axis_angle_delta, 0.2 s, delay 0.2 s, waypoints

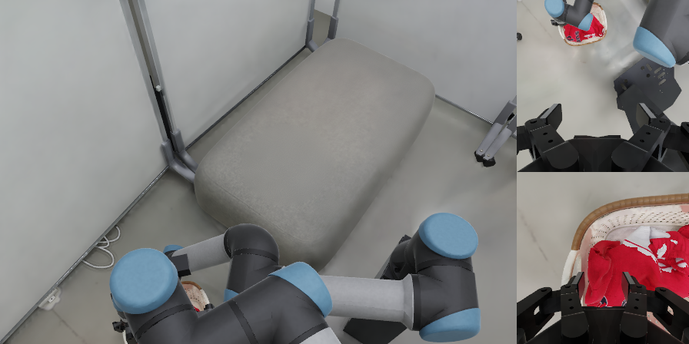R 660 247 174, 6 11 -99, -51 -85 -12, 44. L 329 247 903, 0 1 -100, -68 -73 -1, 85. Camera 124 305 1677, 30 -45 -84, -83 -56 0

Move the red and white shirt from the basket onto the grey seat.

right position: 0.1 -0.2 -1.4; rotation: 0.46 -0.55 0.70 0.1; gripper: 4.5
left position: 0.0 0.0 0.0
